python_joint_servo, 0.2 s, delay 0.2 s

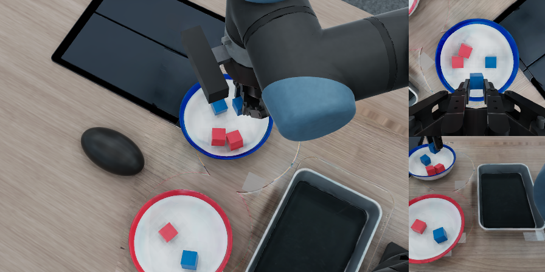R joints -223 -94 140 -136 -90 -95, 343 -133 74, 0 -1 -100, 80 -61 1, 19. Camera 220 190 765, 19 -32 -93, -86 -51 0
arm.servo_j([-3.883, -1.646, 2.445, -2.375, -1.572, -1.662])
arm.gripper.move(0.019)

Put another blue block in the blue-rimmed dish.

arm.servo_j([-3.887, -1.552, 2.484, -2.506, -1.572, -1.665])
arm.gripper.move(0.000)
